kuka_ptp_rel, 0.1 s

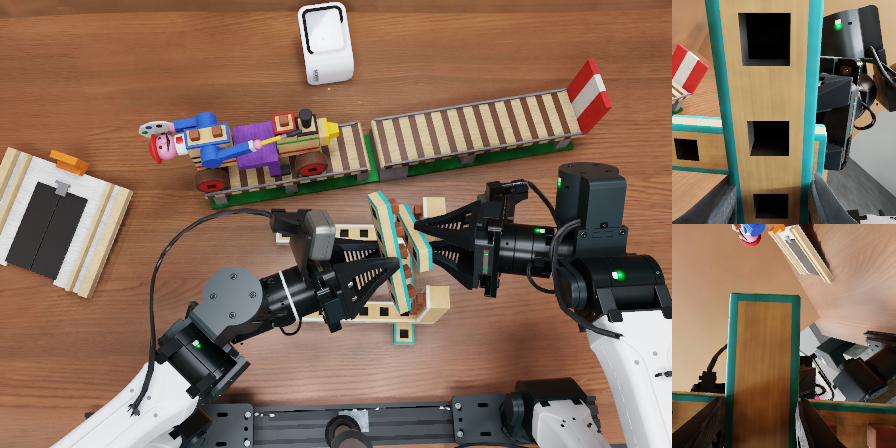R joints 3 56 46 -42 -68 74, 208 -81 279, 22 93 -28, -58 -11 -81, 31. L joints -43 53 22 31 26 -37, 184 -33 285, 34 -94 1, -75 -26 61, 31. Camera 22 33 910, 31 -2 -95, -3 -100 1

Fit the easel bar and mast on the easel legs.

R: PTP_REL {A1 0.01, A2 -0.01, A3 0.02, A4 0.05, A5 0.00, A6 0.02}
R: GRIP(0.0)
L: GRIP(0.0)
